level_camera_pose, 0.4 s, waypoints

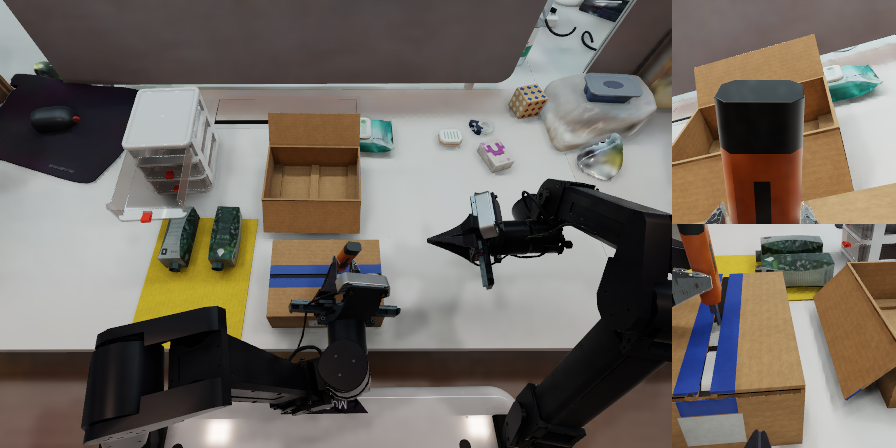R 177 571 300, -98 19 6, 6 0 100, 0. L 16 566 250, -3 3 100, 96 26 3, 24. Camera 704, 0 86 50, 100 -1 0
R544643325402519506506500600000 L504641313497503600596526503024

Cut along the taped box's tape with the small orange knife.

L515642312498503600596527501000
